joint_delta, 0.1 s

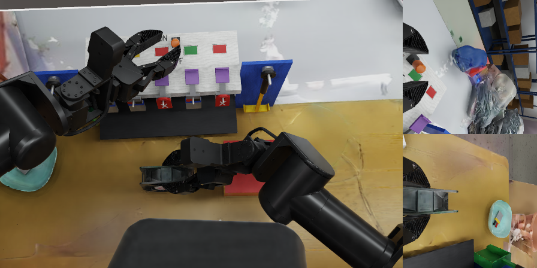R joints -5 -27 44 -115 14 36 53, 282 63 129, 0 72 -69, 100 -1 0, 38. L joints -34 54 -53 -116 57 24 8, 511 54 291, 65 -63 -42, -70 -72 -1, 41. Camera 96 1 1104, 27 -1 -96, -4 -100 0

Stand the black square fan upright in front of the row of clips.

R484500513506510507508487 L500500500500500500500501
